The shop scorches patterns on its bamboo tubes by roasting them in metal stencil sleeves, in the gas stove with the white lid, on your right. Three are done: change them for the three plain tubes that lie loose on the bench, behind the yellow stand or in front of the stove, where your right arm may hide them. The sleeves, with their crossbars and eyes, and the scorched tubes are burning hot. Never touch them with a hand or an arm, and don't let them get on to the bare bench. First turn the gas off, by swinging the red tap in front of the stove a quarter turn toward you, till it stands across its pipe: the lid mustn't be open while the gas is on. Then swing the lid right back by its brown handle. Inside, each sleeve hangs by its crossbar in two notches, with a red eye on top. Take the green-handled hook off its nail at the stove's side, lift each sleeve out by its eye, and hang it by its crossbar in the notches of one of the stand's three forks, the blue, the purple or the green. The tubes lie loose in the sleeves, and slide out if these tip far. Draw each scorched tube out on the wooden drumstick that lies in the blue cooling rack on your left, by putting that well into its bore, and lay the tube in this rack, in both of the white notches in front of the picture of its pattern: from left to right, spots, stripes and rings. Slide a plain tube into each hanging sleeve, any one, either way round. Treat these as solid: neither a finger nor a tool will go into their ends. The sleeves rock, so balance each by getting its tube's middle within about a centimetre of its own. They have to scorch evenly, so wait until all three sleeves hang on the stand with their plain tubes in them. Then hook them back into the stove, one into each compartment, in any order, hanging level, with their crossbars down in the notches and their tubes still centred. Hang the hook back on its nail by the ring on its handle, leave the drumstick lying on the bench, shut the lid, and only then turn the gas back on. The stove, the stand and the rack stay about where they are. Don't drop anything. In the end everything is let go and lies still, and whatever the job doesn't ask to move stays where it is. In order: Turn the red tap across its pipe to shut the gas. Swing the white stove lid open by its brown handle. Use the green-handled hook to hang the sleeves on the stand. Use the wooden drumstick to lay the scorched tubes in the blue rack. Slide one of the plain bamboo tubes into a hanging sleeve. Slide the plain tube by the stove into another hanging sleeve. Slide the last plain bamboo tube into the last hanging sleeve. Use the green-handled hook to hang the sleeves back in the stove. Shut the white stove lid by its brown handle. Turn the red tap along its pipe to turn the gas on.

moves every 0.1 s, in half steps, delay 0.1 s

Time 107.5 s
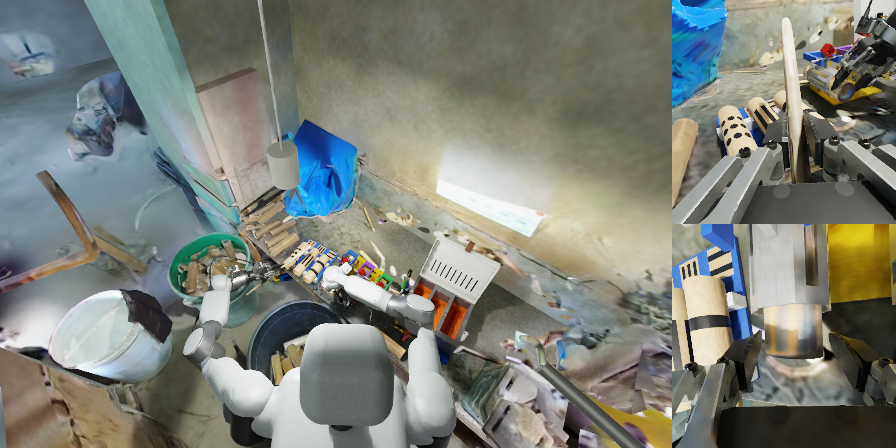C549 R505821438501588547568534435064e578739350 L442797441584525548549500413015e399749323

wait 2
R487494484
R474490471
R470484455496486499500
R477480448493476495500
R501474453490462490500
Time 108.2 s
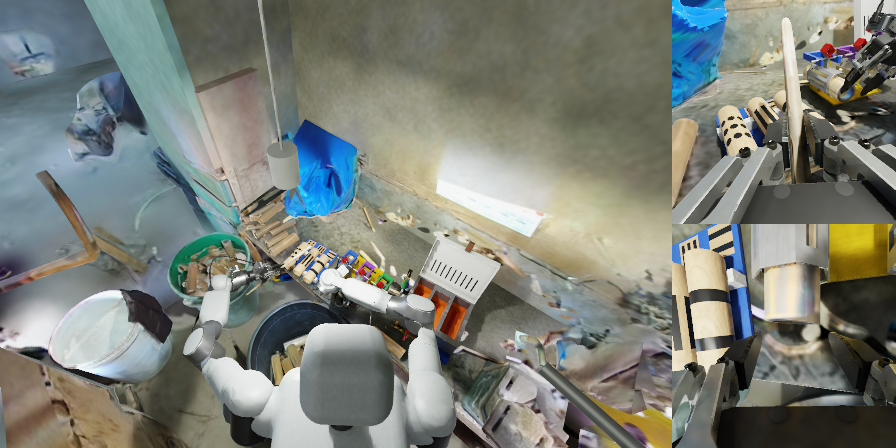C549 R501819430499589545574531440064e581737350 L442797441584525548549500413015e399749323

R509472453485448487500
R523470461485448487500
R521470461485448487500
R520470457483448487506
